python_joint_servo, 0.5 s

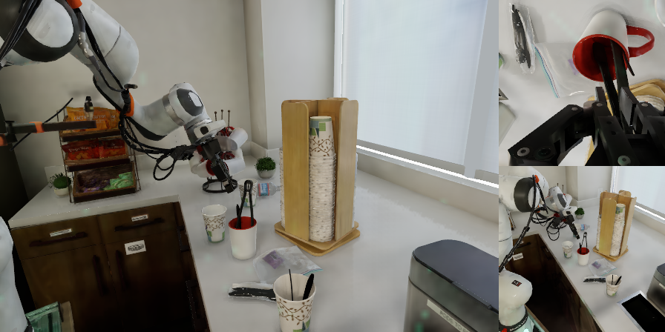R joints 20 12 6 -113 -35 120 79, 572 169 215, 18 -41 -89, 58 78 -24, 21. Camera 154 -568 527, 54 80 -28, 82 -57 -6
arm.servo_j([0.349, 0.215, 0.112, -1.981, -0.608, 2.100, 1.379])
arm.gripper.move(0.021)

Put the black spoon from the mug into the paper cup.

arm.servo_j([0.389, 0.377, 0.102, -1.838, -0.647, 2.053, 1.515])
arm.gripper.move(0.022)
